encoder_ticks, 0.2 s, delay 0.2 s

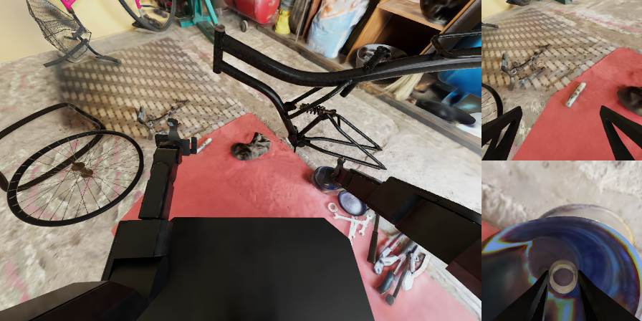R joints -26 31 55 -37 -77 -17 28, 518 -424 35, 26 -12 -96, -39 -92 1, 35. L joints 6 -8 1 86 -1 -1 -33, 611 275 264, 85 10 -51, 2 -99 -16, 99. Torso joints 327. Base. Camera 219 26 770, 49 0 -87, 0 -100 0
1749,2406,2677,1627,1175,1854,2363,35,2116,1957,2060,3028,2036,2040,1667,99,327,0,0,2048

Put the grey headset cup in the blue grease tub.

1742,2400,2682,1627,1177,1854,2363,18,2116,1957,2060,3028,2036,2040,1667,99,327,0,0,2048
